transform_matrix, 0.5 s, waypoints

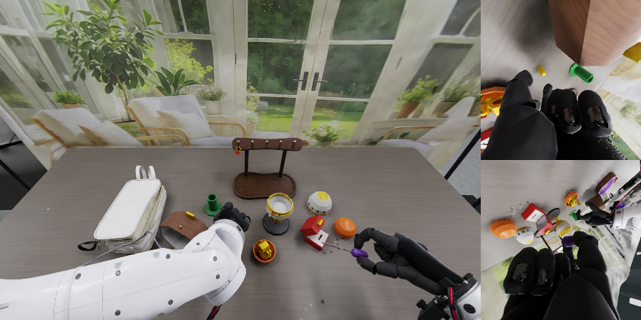R 361 -257 168, 12 93 -36, -99 12 -3, 14, tips -12 -138 204, -2 -152 194, -10 -118 108, 4 -115 107, 15 -113 96. L 450 21 56, -1 7 -100, 99 -15 -2, 34, tips -20 136 199, -7 167 189, -8 128 111, 4 125 96, 20 119 86. Camera 167 -8 616, 73 1 -68, 2 -100 0
right matrix: -0.019 -0.993 0.119 0.361 -0.356 0.118 0.927 -0.257 -0.934 -0.025 -0.356 0.168; gripper: 0.014; thumb: -0.012 -0.138 0.204; index: -0.002 -0.152 0.194; middle: -0.010 -0.118 0.108; ring: 0.004 -0.115 0.107; little: 0.015 -0.113 0.096
left matrix: 0.146 0.989 -0.010 0.450 0.987 -0.145 0.069 0.021 0.067 -0.020 -0.998 0.056; gripper: 0.034; thumb: -0.020 0.136 0.199; index: -0.007 0.167 0.189; middle: -0.008 0.128 0.111; ring: 0.004 0.125 0.096; little: 0.020 0.119 0.086

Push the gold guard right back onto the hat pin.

right gripper: 0.000; index: -0.002 -0.153 0.194
left matrix: 0.048 0.999 0.000 0.462 0.992 -0.048 0.116 0.021 0.116 -0.006 -0.993 0.036; gripper: 0.033
